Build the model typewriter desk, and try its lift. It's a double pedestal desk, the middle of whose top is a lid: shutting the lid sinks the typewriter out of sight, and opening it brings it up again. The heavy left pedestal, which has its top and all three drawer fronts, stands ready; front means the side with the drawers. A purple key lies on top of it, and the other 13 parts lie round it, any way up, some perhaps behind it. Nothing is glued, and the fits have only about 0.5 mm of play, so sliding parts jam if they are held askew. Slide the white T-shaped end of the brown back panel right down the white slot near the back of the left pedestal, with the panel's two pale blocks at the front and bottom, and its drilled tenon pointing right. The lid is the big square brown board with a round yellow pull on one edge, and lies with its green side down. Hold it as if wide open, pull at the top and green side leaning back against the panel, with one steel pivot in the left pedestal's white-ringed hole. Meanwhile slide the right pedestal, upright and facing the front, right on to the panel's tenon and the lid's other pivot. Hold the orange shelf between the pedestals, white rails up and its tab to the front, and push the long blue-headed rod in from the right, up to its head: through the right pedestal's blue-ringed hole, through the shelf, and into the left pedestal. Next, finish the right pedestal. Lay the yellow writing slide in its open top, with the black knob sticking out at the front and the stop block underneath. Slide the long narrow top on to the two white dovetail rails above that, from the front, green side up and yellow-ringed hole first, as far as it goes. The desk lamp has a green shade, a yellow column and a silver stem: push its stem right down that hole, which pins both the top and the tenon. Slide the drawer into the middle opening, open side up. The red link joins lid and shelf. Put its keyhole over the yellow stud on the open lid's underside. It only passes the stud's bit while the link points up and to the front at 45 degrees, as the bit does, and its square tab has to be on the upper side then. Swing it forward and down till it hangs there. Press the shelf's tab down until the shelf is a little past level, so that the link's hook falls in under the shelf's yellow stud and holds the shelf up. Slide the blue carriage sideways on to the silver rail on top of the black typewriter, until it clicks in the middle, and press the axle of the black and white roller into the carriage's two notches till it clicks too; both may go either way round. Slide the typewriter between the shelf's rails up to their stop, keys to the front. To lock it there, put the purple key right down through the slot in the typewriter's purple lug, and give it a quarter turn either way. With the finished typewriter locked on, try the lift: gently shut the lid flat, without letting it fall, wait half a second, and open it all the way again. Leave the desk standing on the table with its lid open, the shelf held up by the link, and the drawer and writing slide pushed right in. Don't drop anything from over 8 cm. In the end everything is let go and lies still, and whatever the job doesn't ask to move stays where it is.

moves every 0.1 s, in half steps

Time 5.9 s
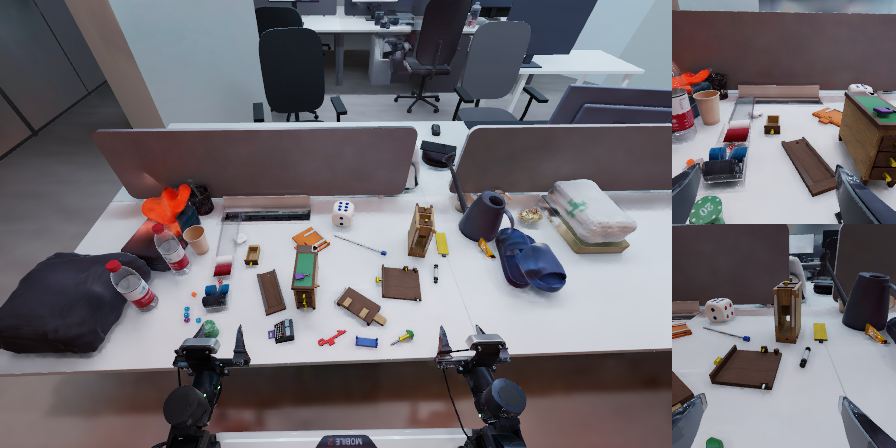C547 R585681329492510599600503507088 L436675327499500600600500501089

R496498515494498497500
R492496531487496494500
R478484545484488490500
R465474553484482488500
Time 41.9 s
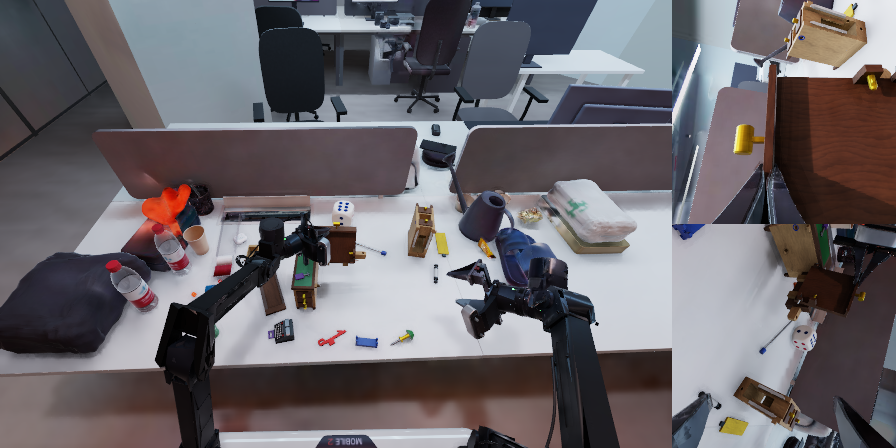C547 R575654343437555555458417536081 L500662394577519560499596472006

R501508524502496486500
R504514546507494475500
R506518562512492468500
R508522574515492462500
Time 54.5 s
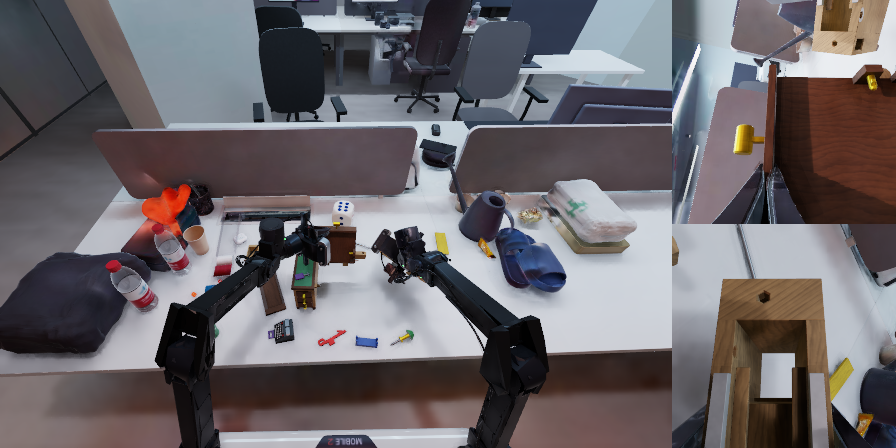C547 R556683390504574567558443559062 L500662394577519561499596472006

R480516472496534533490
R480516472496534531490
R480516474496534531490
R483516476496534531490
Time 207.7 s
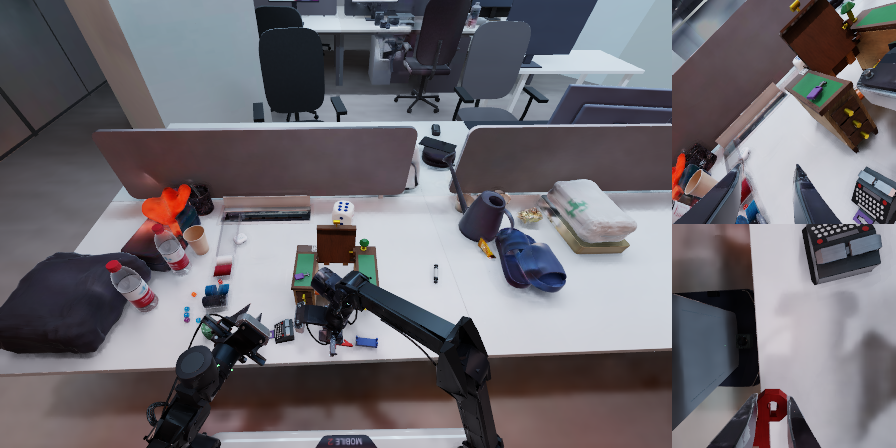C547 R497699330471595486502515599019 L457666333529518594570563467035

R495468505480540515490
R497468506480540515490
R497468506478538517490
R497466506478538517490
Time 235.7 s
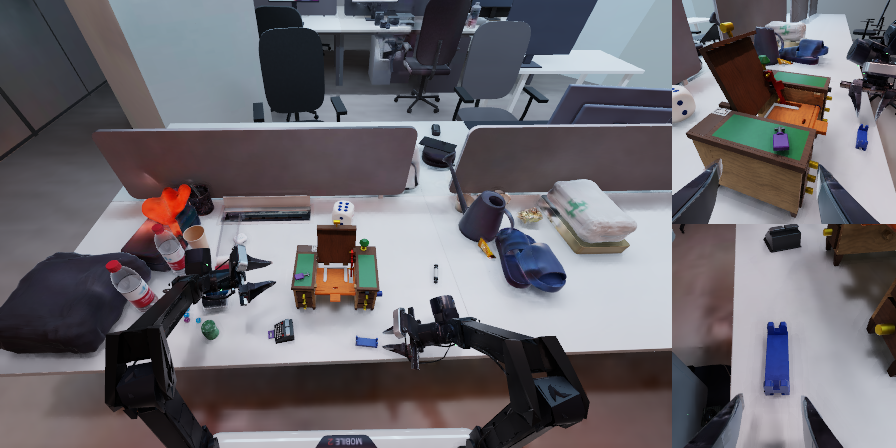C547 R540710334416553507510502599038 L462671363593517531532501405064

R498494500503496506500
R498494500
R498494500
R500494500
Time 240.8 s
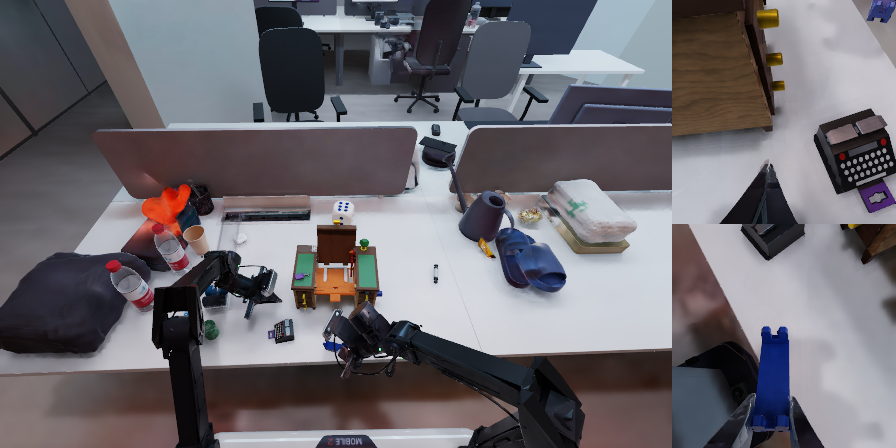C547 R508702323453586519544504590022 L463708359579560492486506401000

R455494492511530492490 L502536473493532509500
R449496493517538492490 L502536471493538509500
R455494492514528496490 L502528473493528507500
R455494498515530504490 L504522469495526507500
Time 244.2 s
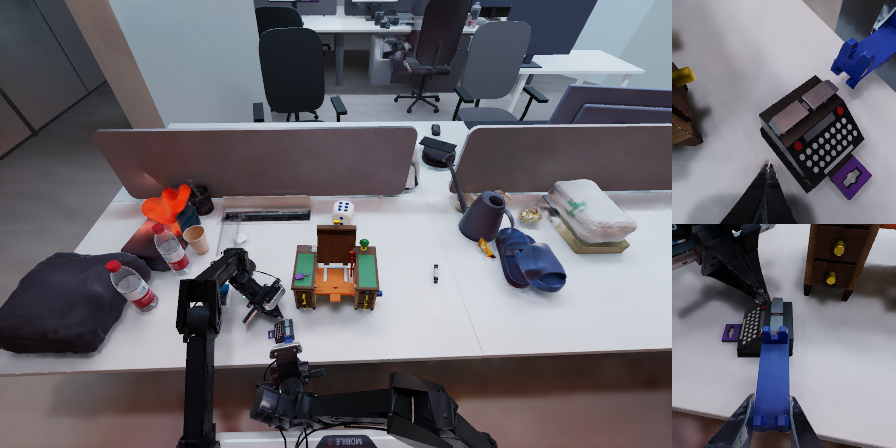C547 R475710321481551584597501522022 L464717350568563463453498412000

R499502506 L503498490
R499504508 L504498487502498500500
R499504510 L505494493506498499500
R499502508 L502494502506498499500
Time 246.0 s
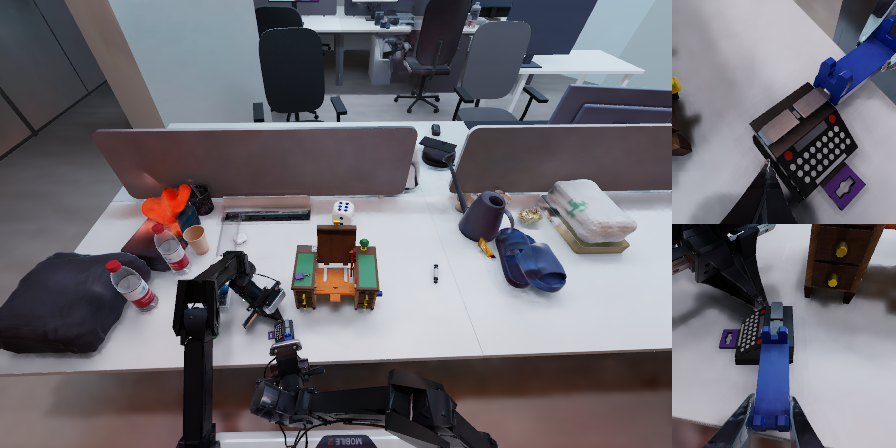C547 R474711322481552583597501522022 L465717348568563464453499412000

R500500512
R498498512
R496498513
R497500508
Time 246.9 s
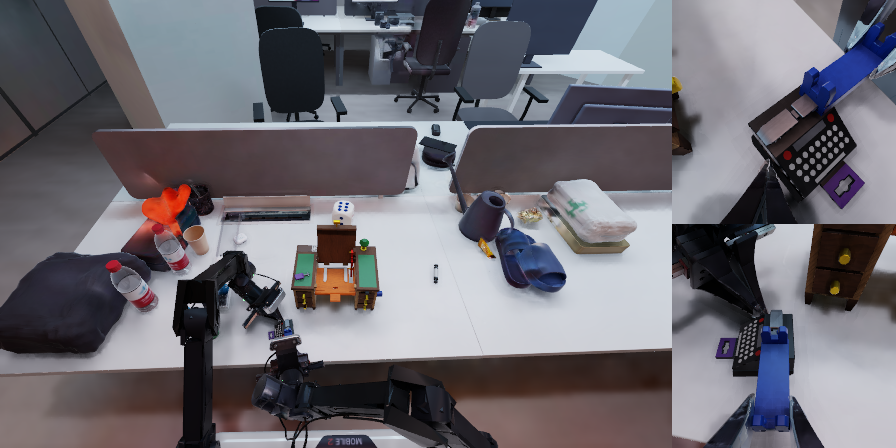C547 R474711326480552583597500523022 L465717348568563464453499412000

R492498529
R492498529
R494500527500496500490
R493500525
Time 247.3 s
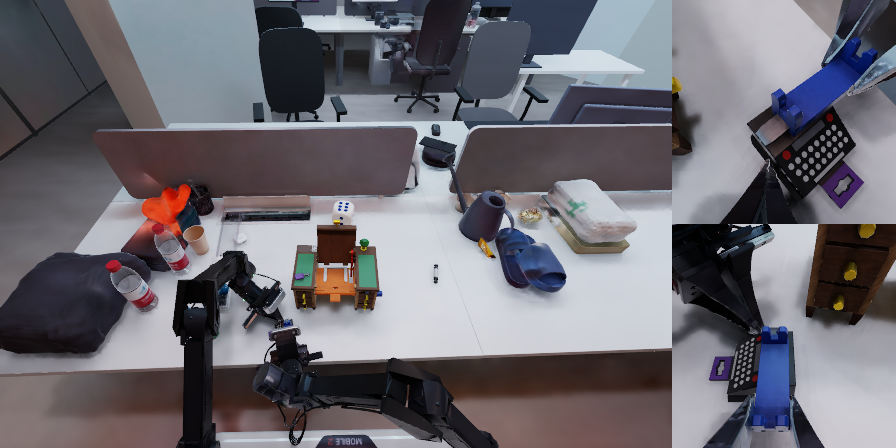C547 R473711332480552583597500524022 L465717348568563464453499412000

R495500519
R496500513
R496500515
R494500517
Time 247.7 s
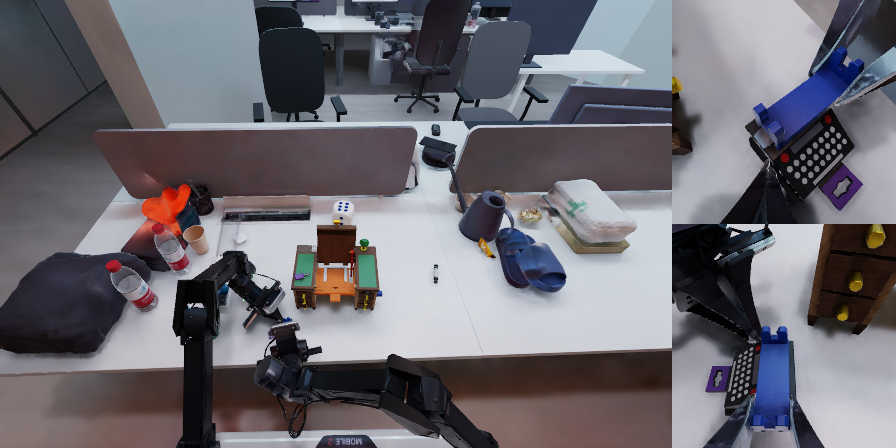C547 R472711334479552583597500524022 L465717348568563464453499412000

R495500511
R497500508
R497500510
R497500508
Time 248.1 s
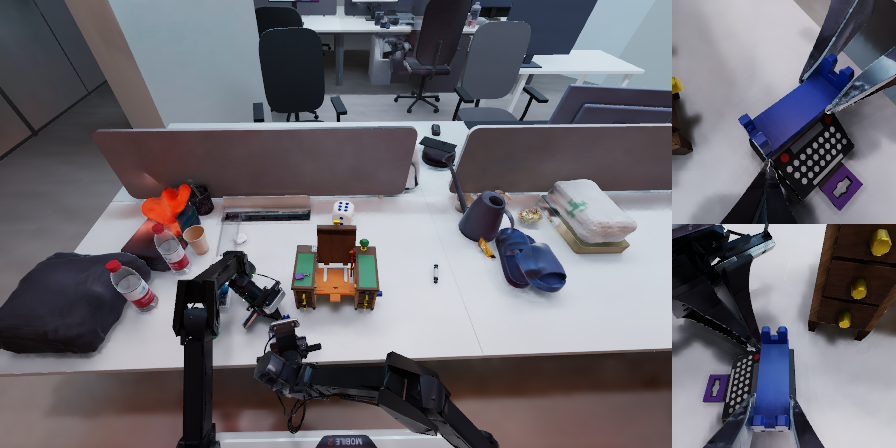C547 R472711336479552583597500524022 L465717348568563464453500412000

R499500504
hold
hold
R499500504500498502490
R499500506500496502490
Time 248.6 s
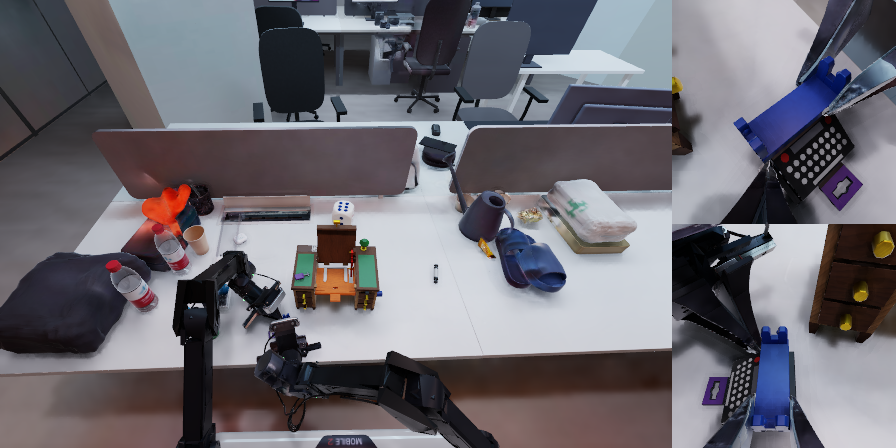C547 R471711337479552583597500525022 L465717348568563464453499412000

R499500506
hold
hold
hold
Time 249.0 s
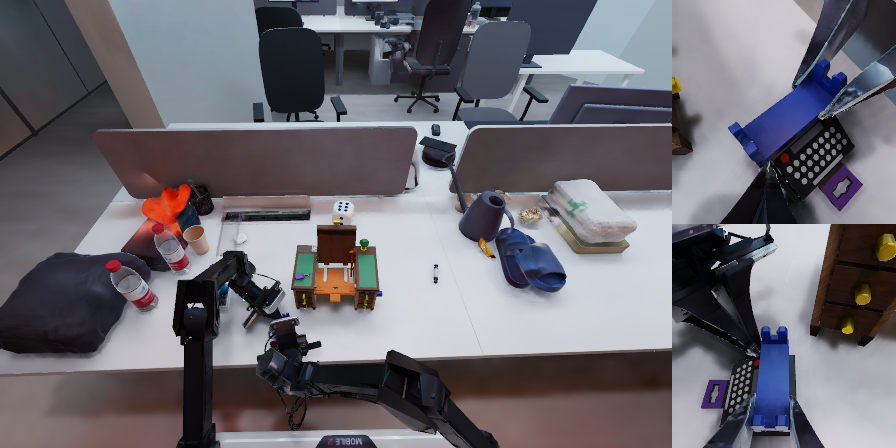C547 R471711338478551583597501526022 L465717348568563464453499412000

R500500500500500500514
R500500500500500500511
R500500500500500500508
hold
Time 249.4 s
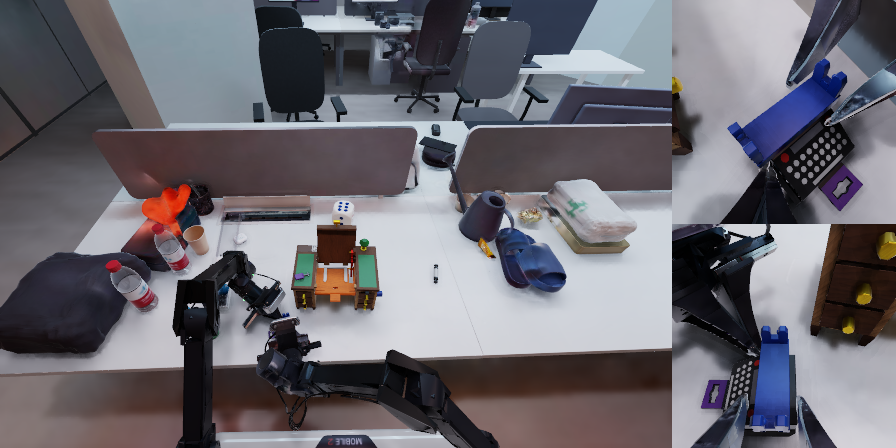C547 R471711338477551583597501526032 L465717348568563464453499412000

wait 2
R505488481 L496500517
R509478462 L490500534500496500500
R512464444500498500500 L475494538501484504514
R516458439500496500500 L462488533499474506508
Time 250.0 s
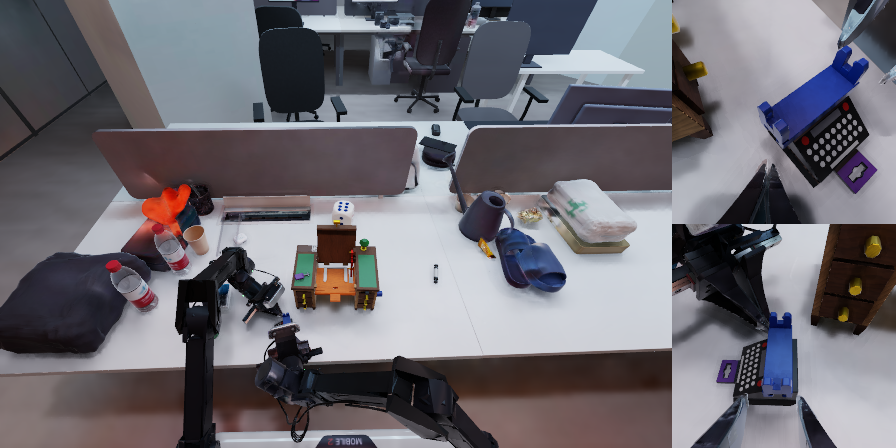C547 R473707330476552582596500528032 L462717352569564466457498410006

R533458445497492496500 L455482526501470506518
R546458451495488495500 L456476518503470506512
R547462457495486495500 L461476513503472504508
R553468473493488495500 L467476511503474504515
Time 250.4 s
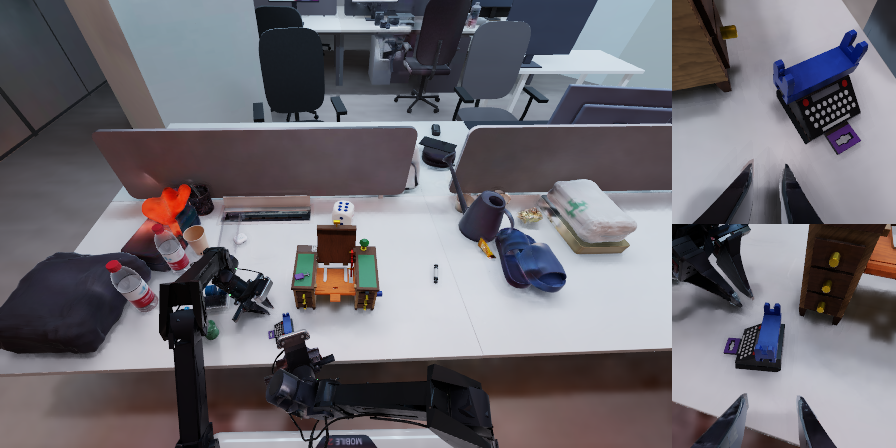C547 R481700322471555579594499535032 L454714354571567478474496403023

R563476485493490493500 L467478509502474502515
R572476496493494493500 L465476507502474502508
R546484500495496495500 L477484507504482501500
R545490508495498495500 L479482507504482501515
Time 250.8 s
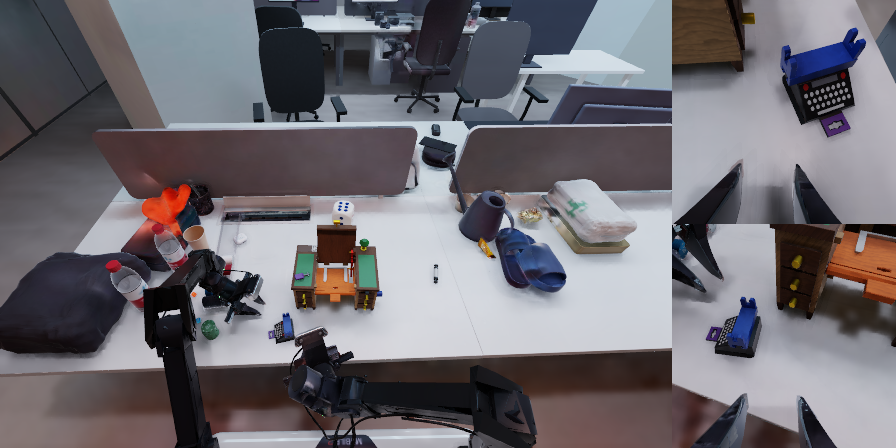C547 R492695321470558576592498538032 L449711354572569487487495401037

R559494516493500493500 L475480506504478501515
R574488522493504493500 L466476505504474501508
R549490516495502495500 L473482508504482501500
R547496516495502495500 L481486507504484499500
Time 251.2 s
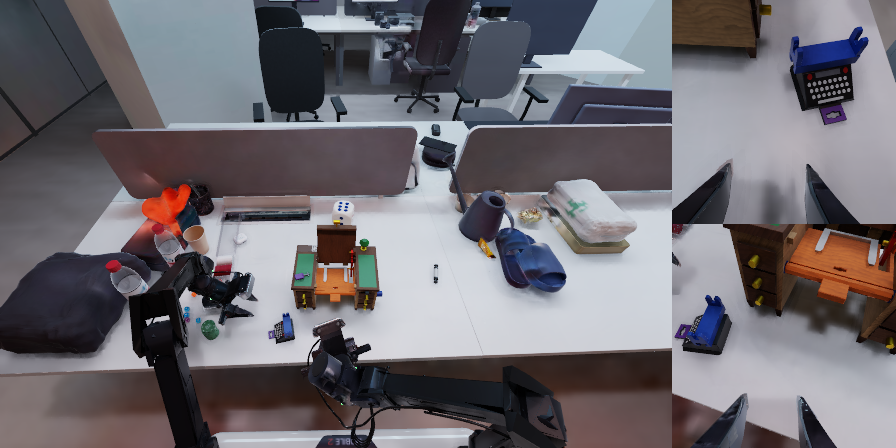C547 R502693325473562574593497536032 L444708354571570496499495400049

R558500522493504495500 L482486502502484500500
R571496531493508493500 L476480503504480499500
R547498522495506495500 L481484507504486499500
R545500520493506495500 L487488508504490499500
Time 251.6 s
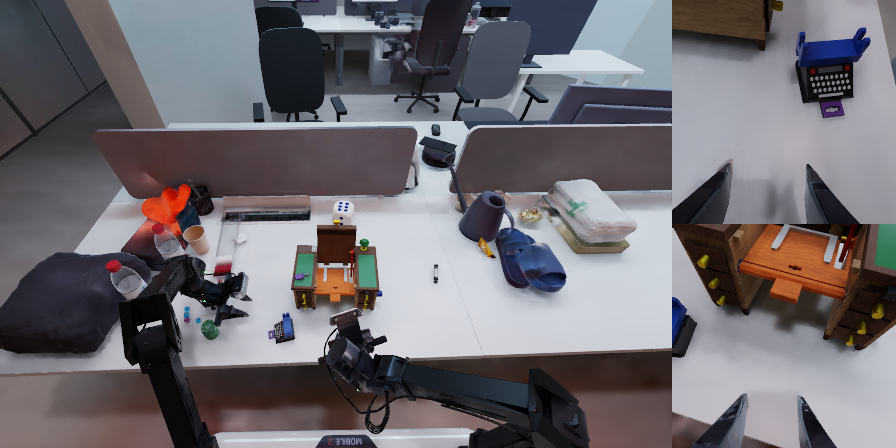C547 R513692329478565573595495532032 L440706353571571502508494400049

R554502527491508495500 L491490505504492499500
R568498537491512495500 L489488506504490499500
R546502524494508497500 L491490507504492499500
R543504522494508497500 L495492509506496499500
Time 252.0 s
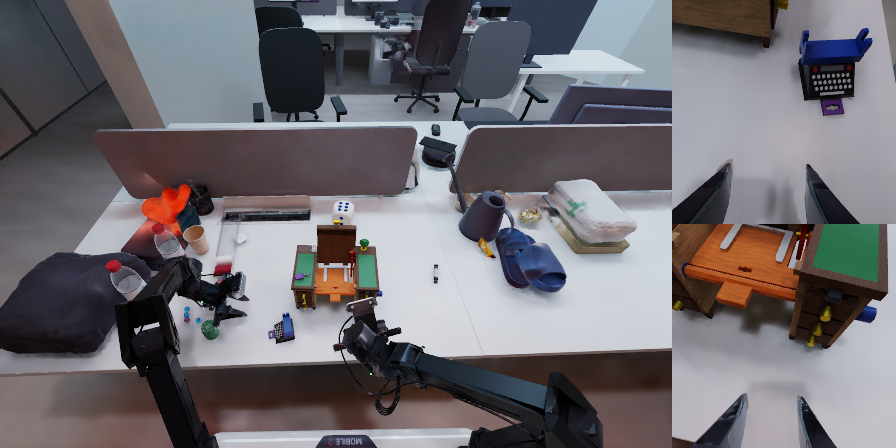C547 R523691335484568572597495526032 L439706353570571504512494401049

R552504529494510497500 L499494508
R568502539491514495500 L501494508
R544502526494508497500 L501494508
R542504525494508497500 L501492508
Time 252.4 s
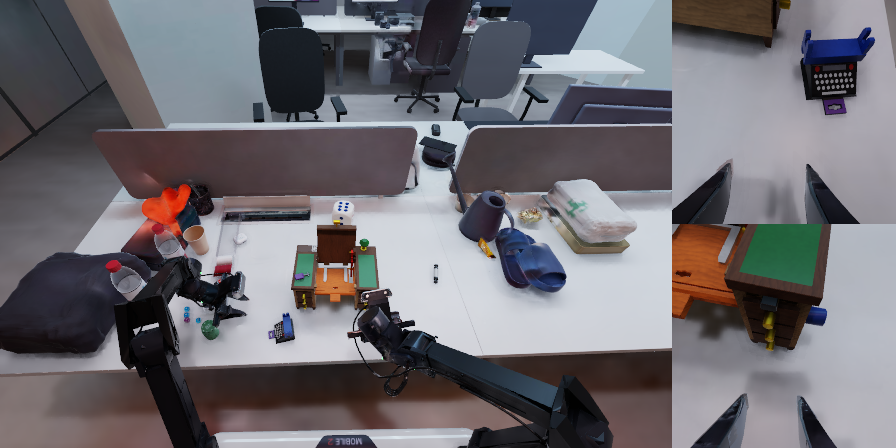C547 R533692341491571570598494518032 L439705354570571505512495401049

R549500534494512499500 L501494506
R563500544492516499500 L500496502
R540498529494510499500
R538502527494510499500
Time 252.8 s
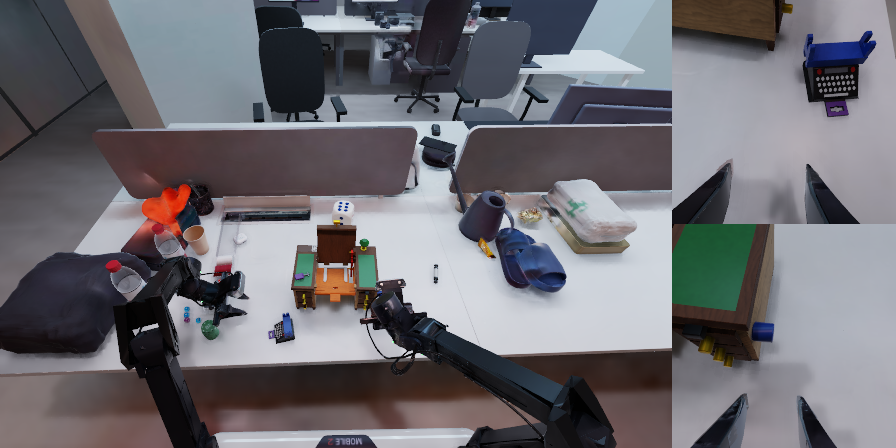C547 R542692347498573568599494510032 L439705354571571506512497401049

R547506536492512499500
R561506546492516499500
R538504529494510501500
R536506529494508501500
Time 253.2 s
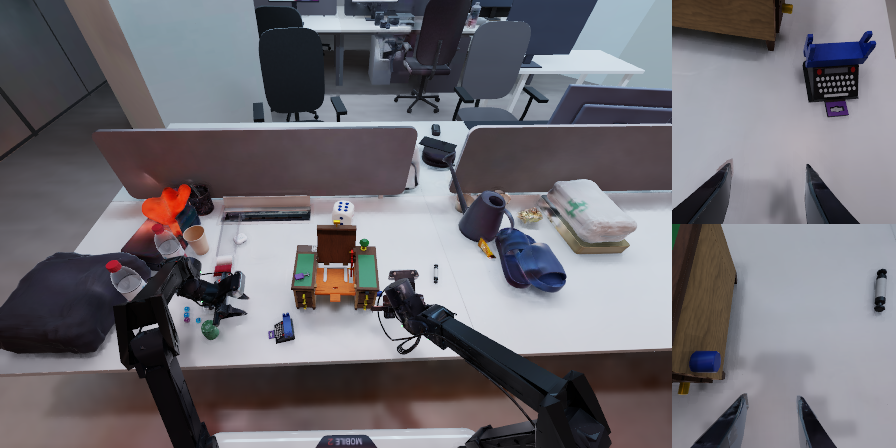C547 R552692354504576565600495501032 L439705354571571506512497401049

R546508538494510501500
R559508546492514501500
R537506531494510501500
R533508532494508501500
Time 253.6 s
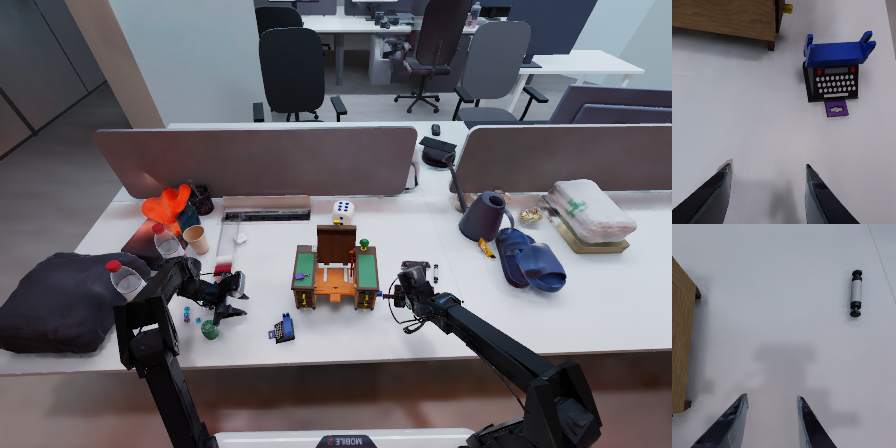C547 R561693361508578562600495493032 L439705354571571506512497401049

R544510538494508503500
R559510548494512503500
R537506533496508503500
R531508534496506503500
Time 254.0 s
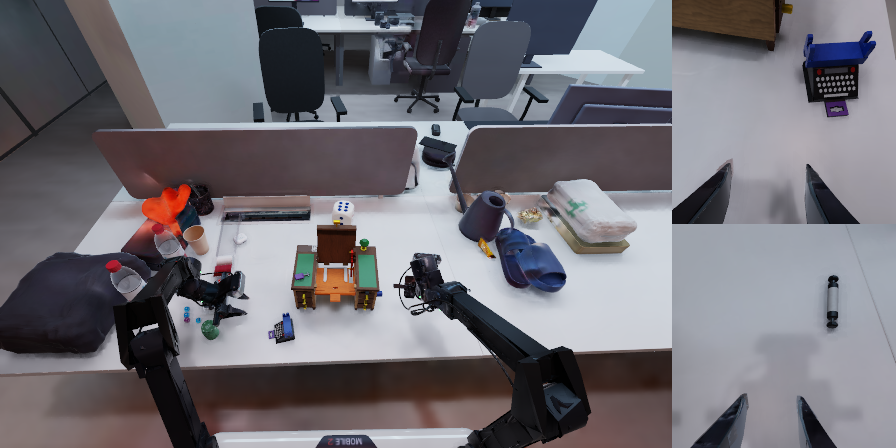C547 R570695368512580559599496486032 L439705354571571506512497401049

R540512543494506503500
R555514551492510503500
R537510531494506503500
R531514532497504505500
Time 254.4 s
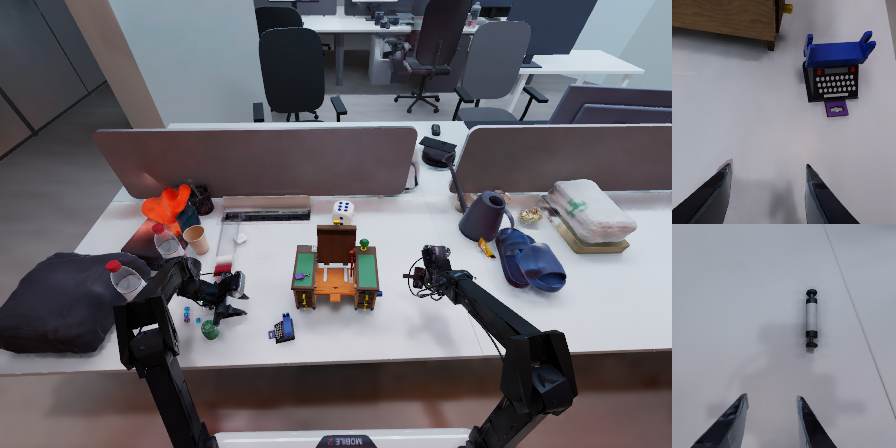C547 R579697375514582556598497480032 L439705354571571506512497401049

R538518541495504505500
R551520551495506505500
R535512534
R524516527496500503500
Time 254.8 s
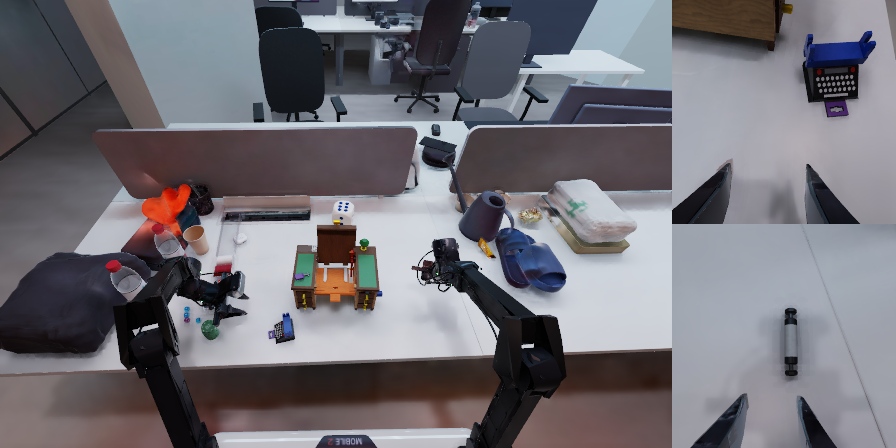C547 R587700383514583553597498476032 L439705354571571506512497401049

R518520530497500505500
R522522529
R519516524
R513510522500500502500
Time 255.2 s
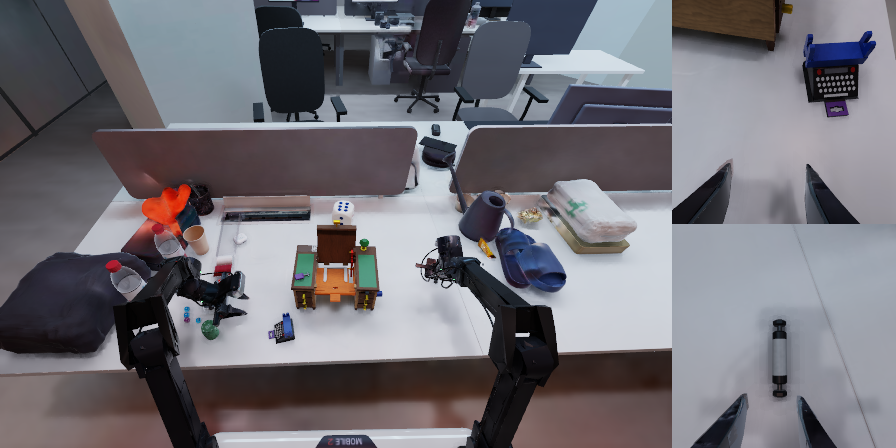C547 R592704387514585552597499475032 L439705354571571506512497401049

R507506519
R506508515
R504510514501498504500
R504512514
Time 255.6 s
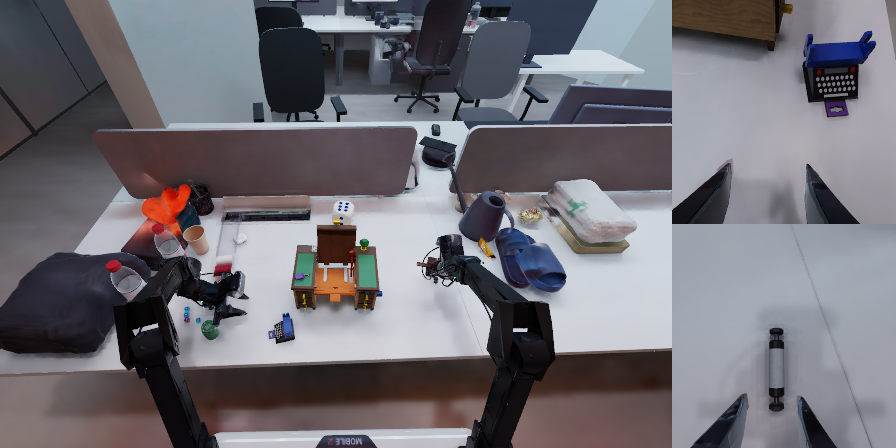C547 R593706389513585551597500475032 L439705354571571506512497401049

R504512514
R502510514
R501506510
R499502508
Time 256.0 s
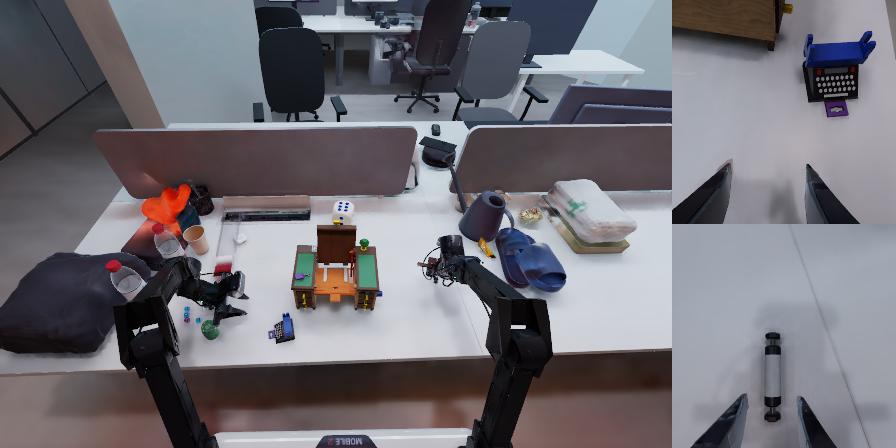C547 R594707391513585551597500475032 L439705354571571506512497401049

R499500506
R499500504
R499500504
R499500504
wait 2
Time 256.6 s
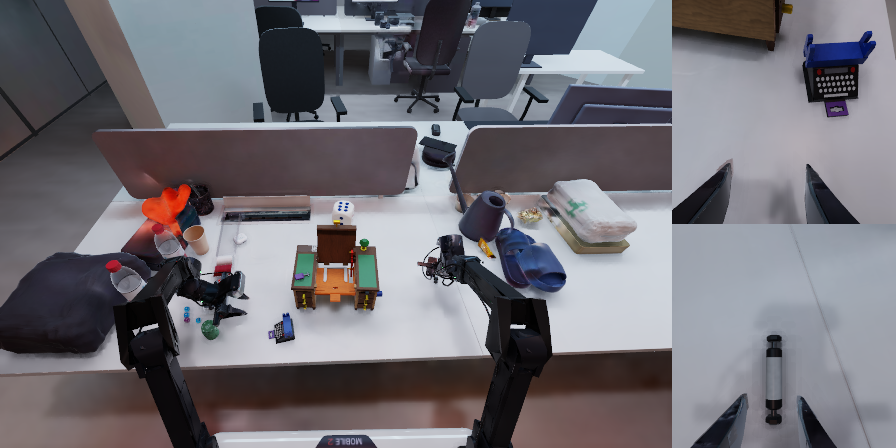C547 R594707391512585552597501476032 L439705354571571506512497401049

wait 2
R501516508
R502530512498500500500
R501528510
R501522510
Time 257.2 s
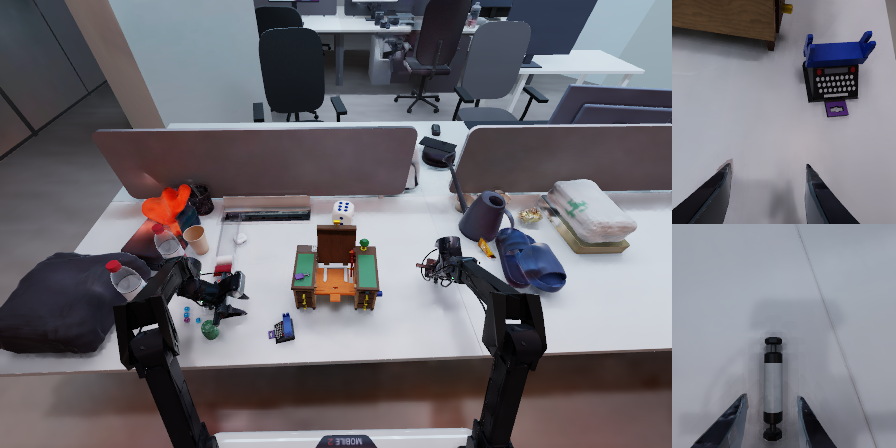C547 R594712393512585551597500476032 L439705354571571506512497401049

R502516512
R501518510
R501516506
R501514506
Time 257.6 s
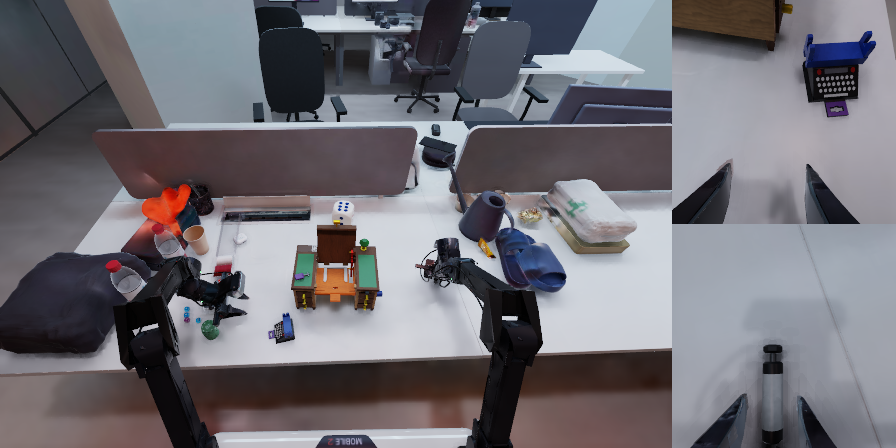C547 R594715394512585551597501476032 L439705354571571506512497401049

R501512508
R501514508
R501512506
R500506502
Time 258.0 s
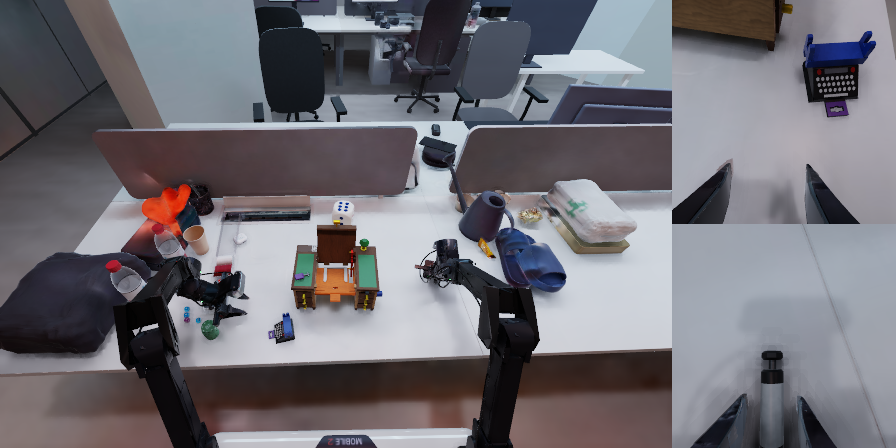C547 R595718396512585551597501476032 L439705354571571506512497401049

hold
hold
hold
R500500500500498502468
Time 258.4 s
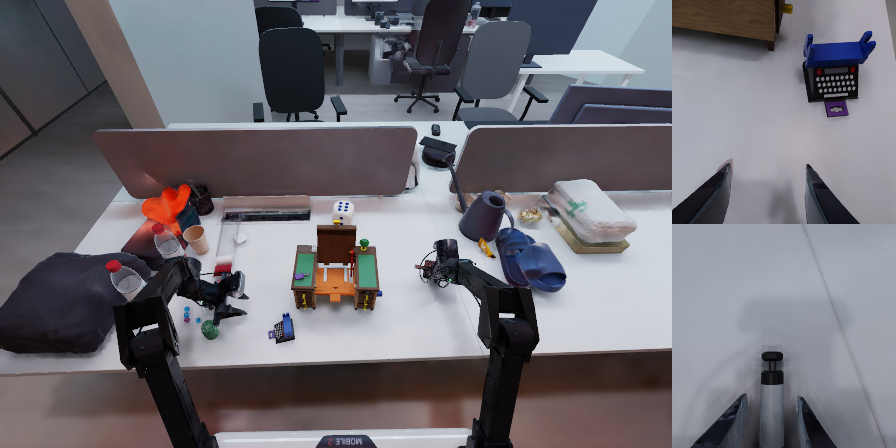C547 R595718396512585551597501476025 L439705354571571506512497401049

R500500500500498502468
R500500500500500500481
R498500498500500500486
R498500498500500500486
R498500498500500500486
R500480498
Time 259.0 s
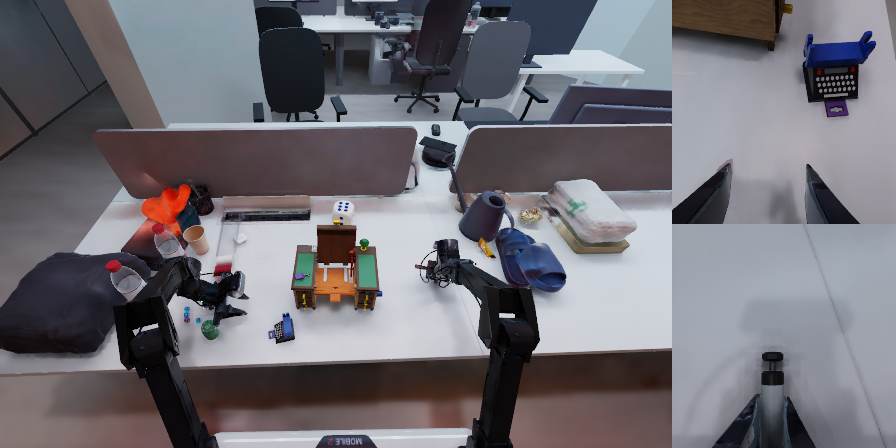C547 R595718396511585551597501476014 L439705354571571506512497401049

R499462496498502500490
R494428487498504500490
R489404479498506500490
R475394463
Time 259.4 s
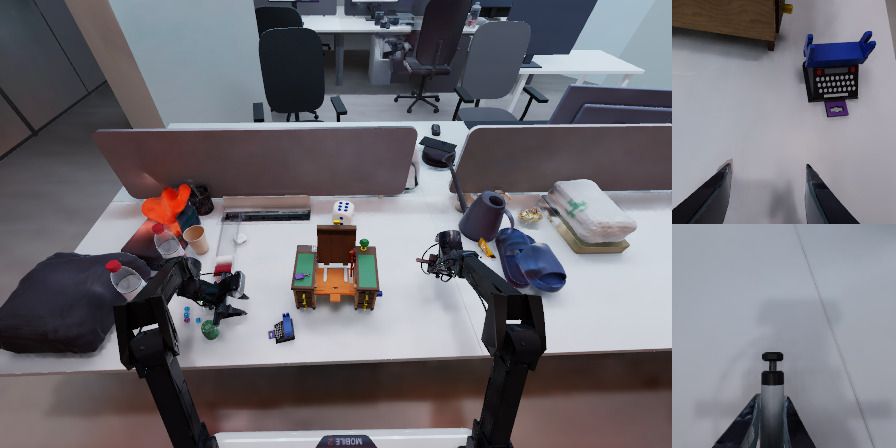C547 R592705393511586550597501475014 L439705354571571506512497401049

R465398448
R449410436496500501490
R442418433496498501490
R443436439496496501490
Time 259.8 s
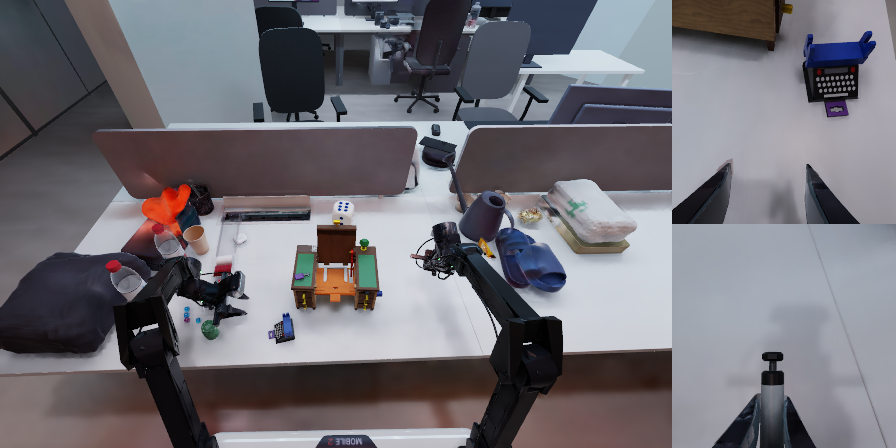C547 R582688383510586550597502478014 L439705354571571506512497401049

R450450448498496500490
R455458454498496498490
R473474467
R469478468498496498490
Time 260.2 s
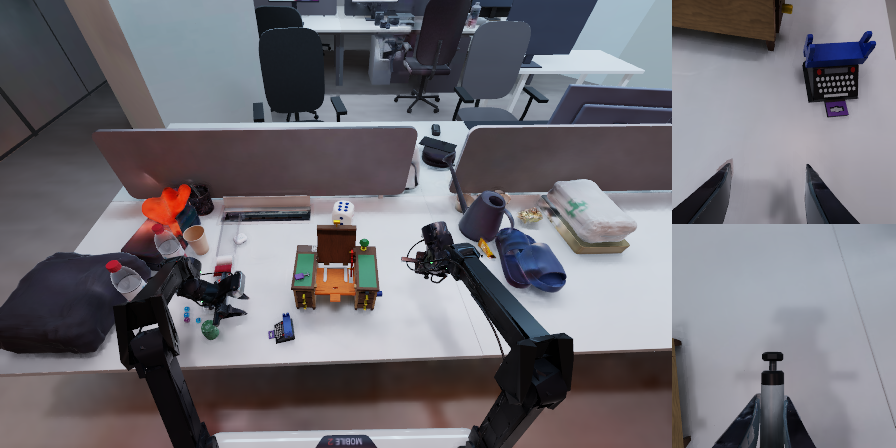C547 R574682376508587549598502482014 L439705354571571506512497401049

R461474465500494500490
R445466455500490500490
R465478468
R466484470498494498490
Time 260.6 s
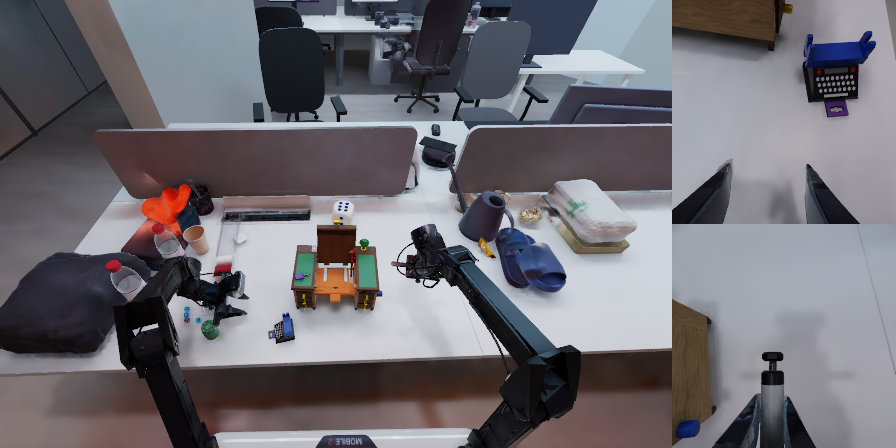C547 R564677370504587549599502488014 L439705354571571506512497401049

R457482468500494498490
R440474460500488500490
R464480473500494500490
R464484475500494498490
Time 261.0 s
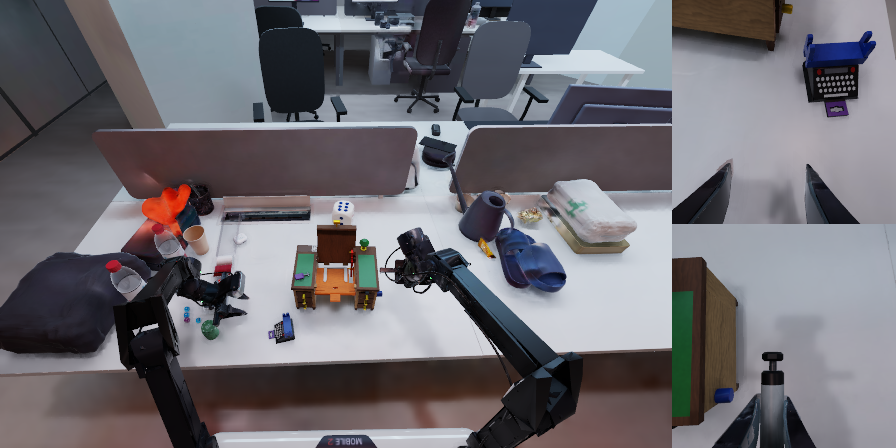C547 R555674365500587549600503495014 L439705354571571506512497401049

R453484470500492498490
R437480464500486500490
R463484477502492500490
R463488479502494498490
